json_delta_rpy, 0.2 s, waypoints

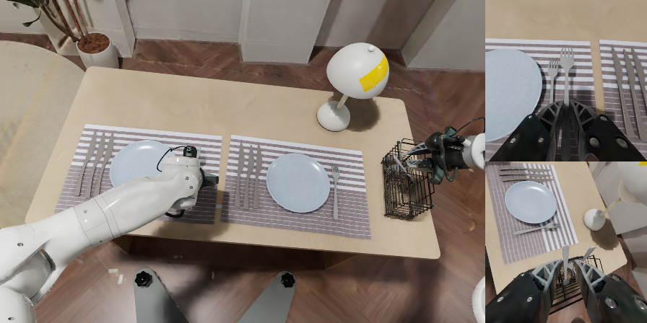R 546 -491 186, 38 27 -89, 89 -38 27, 27. L 520 86 45, 45 -3 -89, -2 -100 3, 9. Camera 148 9 849, 48 -7 -88, 1 -100 9

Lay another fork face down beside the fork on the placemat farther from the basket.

{"right": {"position": {"x": 2.3, "y": 1.4, "z": -6.5}, "rotation": {"roll": 0.1, "pitch": 0.4, "yaw": 0.1}, "grip": 0.33}, "left": {"position": {"x": 0.0, "y": 0.6, "z": -5.7}, "rotation": {"roll": 0.5, "pitch": -0.4, "yaw": -1.0}, "grip": 0.00}}
